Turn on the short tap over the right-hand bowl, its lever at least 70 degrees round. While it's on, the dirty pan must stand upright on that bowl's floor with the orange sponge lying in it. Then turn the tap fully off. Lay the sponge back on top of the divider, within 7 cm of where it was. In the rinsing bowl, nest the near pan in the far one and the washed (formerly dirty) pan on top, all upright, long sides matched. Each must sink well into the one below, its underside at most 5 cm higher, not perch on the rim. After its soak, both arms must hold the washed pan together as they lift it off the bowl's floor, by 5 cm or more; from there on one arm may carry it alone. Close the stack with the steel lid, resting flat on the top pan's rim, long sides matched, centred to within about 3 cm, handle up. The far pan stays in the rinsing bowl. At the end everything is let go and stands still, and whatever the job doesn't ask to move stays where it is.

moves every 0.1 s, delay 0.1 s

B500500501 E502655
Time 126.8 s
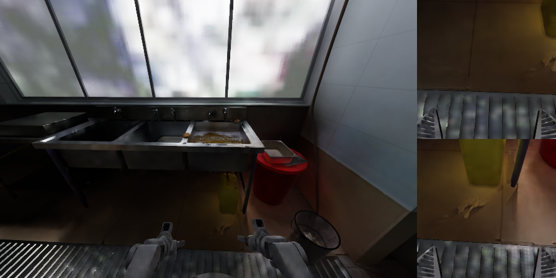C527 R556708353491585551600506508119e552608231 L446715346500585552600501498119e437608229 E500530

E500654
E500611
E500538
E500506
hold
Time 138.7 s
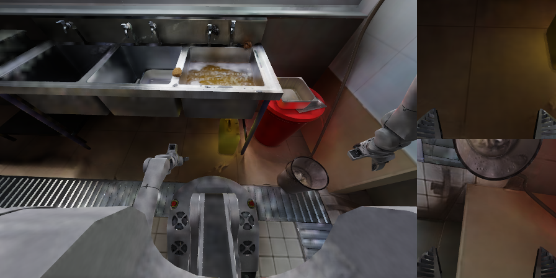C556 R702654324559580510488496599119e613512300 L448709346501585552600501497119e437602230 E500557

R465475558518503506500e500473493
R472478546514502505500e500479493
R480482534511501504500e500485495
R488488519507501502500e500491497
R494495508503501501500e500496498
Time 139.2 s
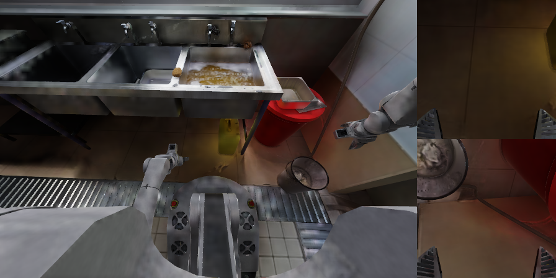C556 R688644347552580529492470595119e613501297 L448709346501585552600501497119e437602230 E500557

R499499502
hold
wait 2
L496500498e498500499
L485500494500497499500e494498495
L469499489499494498500e488496490
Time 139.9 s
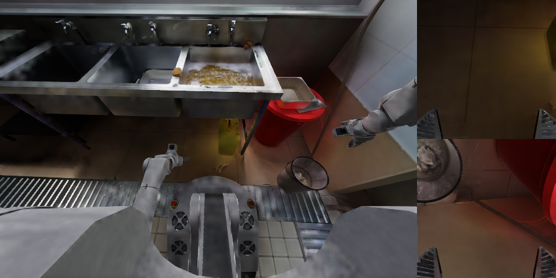C556 R687644349552580531492469595119e613500297 L448709346501585552600501497119e437601230 E500557

L452497484499491497500e482494485
L440492480500489497500e477491480
L431486478500489497500e473488477
L424477478501489497500e470484475
L422464481504489497500e467480472
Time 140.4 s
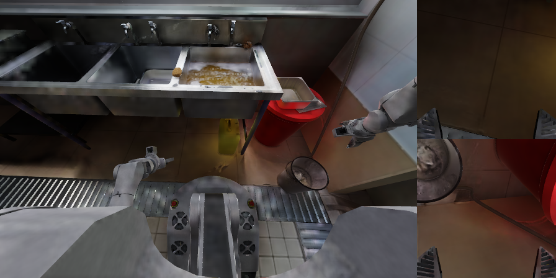C557 R687644349552580530493469595119e613500297 L419704339497585553598494517119e426597221 E500557

L422452484505490498500e467476471
L423441487506492500500e466472472
L431429493508494500500e467468473
L442420497509497501500e469465474
L455413502510500502500e471464477
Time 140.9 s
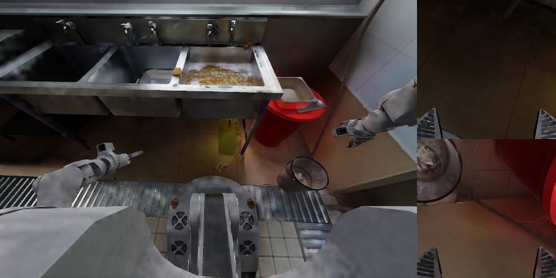C557 R687644349552580530493469595119e613500297 L381672336491577564594485531119e410584208 E500557

L469410505510503502500e473463480
L484410507509506502500e476463484
L500414508508508503500e478464488
L511422508506509503500e481466490
L518433506505510503500e484470493
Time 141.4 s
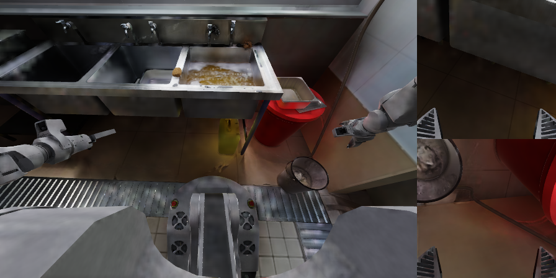C557 R687644349552580530493469595119e613500297 L370625341494563578596482522119e398566199 E500557

L521443505504510503500e488474495
L524456503503508502500e491479496
L520470501502506501500e493484497
L512485499500504501500e496490499
L506495499e498495500
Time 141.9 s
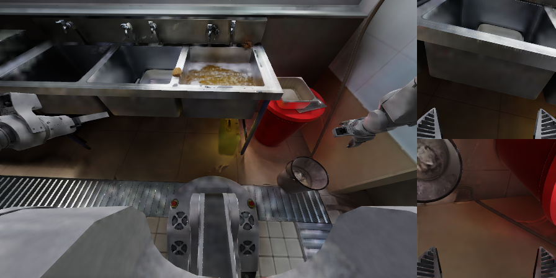C557 R687644349552580530493469595119e613500297 L379600343503557582598484508119e393556196 E500557

L503500499
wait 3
B507500499
B511502499
B515504498
B519506498
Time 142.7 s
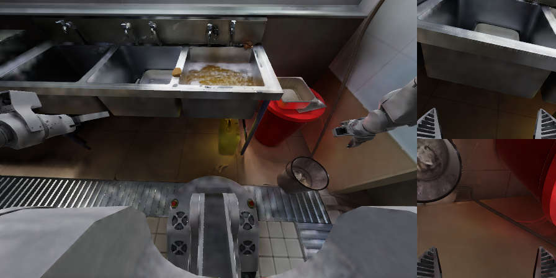C557 R687644349552580530493469595119e613500298 L380599344504557582599484507119e392555197 E500557

B520508498
B520509498
B520510498
B520510498
B520510497
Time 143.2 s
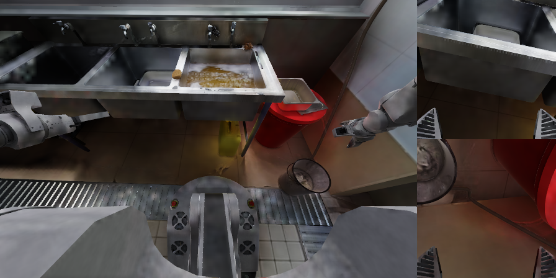C556 R687637354552580531492469595119e614494301 L381593344503558582598484508119e394548198 E500557

B520510497
B520510498
B520510498
B520510498
B520510497
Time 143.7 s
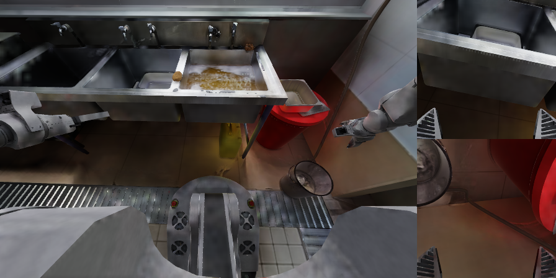C556 R688643348552580531492469595119e615500296 L382599341503558582599484507119e394555195 E500557

B521510497
B521510497
B521511498
B520511498
B520511498
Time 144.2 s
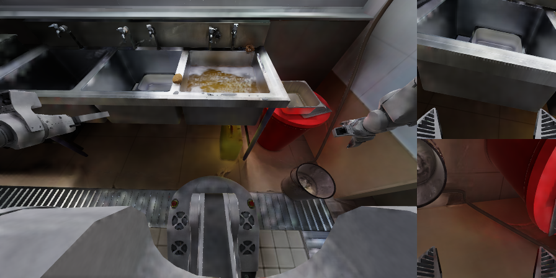C556 R687645350552580531492469595119e613501298 L380600343503558582599484507119e393556196 E500557

B520510498
B520510497
B520510497
B520510497
B520510498
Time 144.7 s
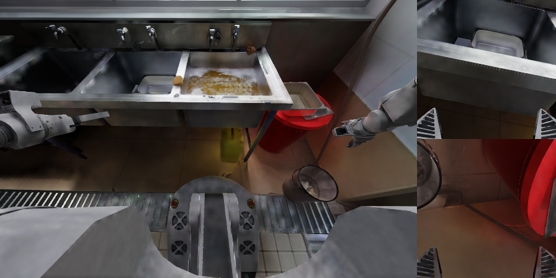C557 R688644354552580531492469595119e614500302 L381599345503558582598484508119e395555199 E500557

B520510498
B520511498
B520511497
B520511497
B520510497
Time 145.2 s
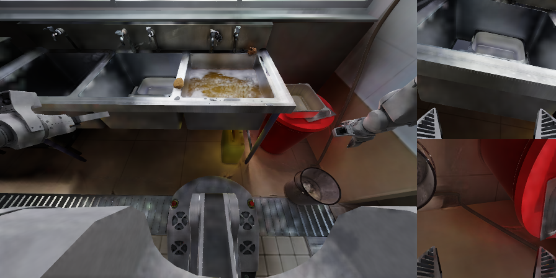C557 R686645350552580530493469595119e612502298 L379601344504558582599484506119e391556197 E500557

B520510498
B521510498
B521510498
B521510497
B520511497
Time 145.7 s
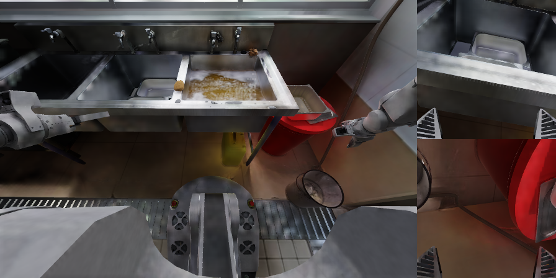C556 R688643351552580531492469595119e614500299 L381599344503558582599484507119e394554198 E500557

B520511497
B520511498
B520510498
B520510498
B520510497
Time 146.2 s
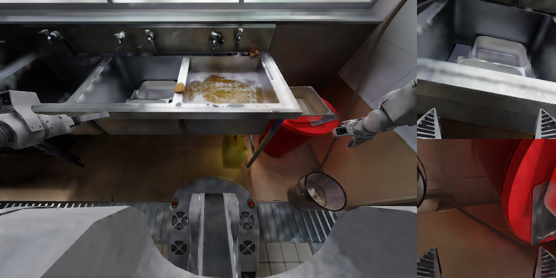C557 R686643349552580531492469595119e612499297 L379599343503558582599484507119e391554196 E500557

B520510497
B520511497
B520511498
B520511498
B520510498
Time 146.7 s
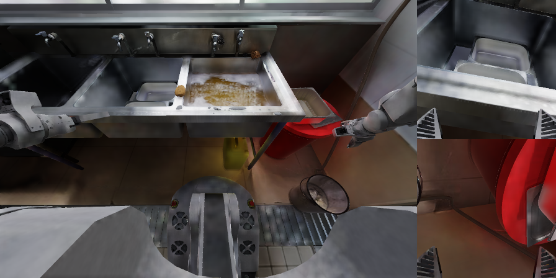C556 R690643350552580530493469595119e616499298 L383598344504558582599484507119e395554198 E500557

B520510497
B520510497
B520510497
B520510498
B520510498
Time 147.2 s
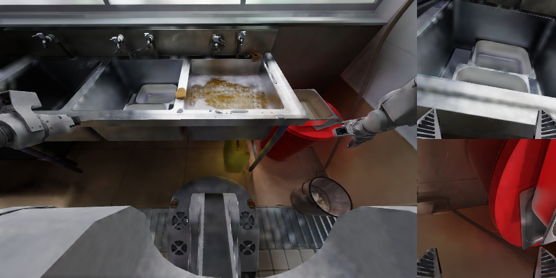C556 R686646353552580530493469595119e612502301 L380601348504558582599484506119e391557201 E500557

B521511498
B520511497
B521511497
B520511498
B520510498
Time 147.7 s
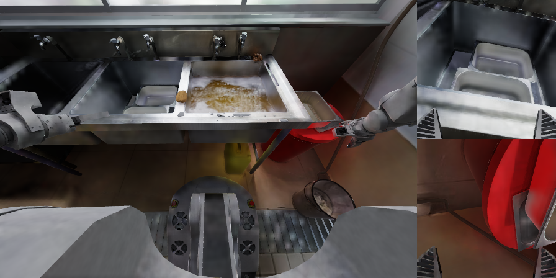C556 R687644352552580531492469595119e613501299 L380600344503558582599484507119e393555197 E500557

B520510498
B520510497
B520510497
B520510497
B520511498
